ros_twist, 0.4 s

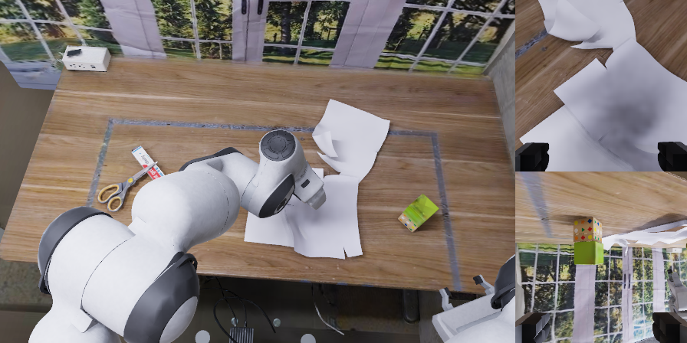R 273 -480 140, 93 37 0, -37 93 0, 76. L 513 -79 158, 17 -19 -97, -71 -71 1, 78. Camera 68 -6 1128, 44 2 -90, 6 -100 0

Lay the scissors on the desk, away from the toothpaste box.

right_twist: {linear: {x: 0.000, y: 0.000, z: 0.000}, angular: {x: 0.00, y: 0.00, z: 0.00}}
right_gripper: {position: 0.078}
left_twist: {linear: {x: 0.008, y: 0.276, z: -0.015}, angular: {x: 0.05, y: 0.04, z: 0.00}}
left_gripper: {position: 0.078}
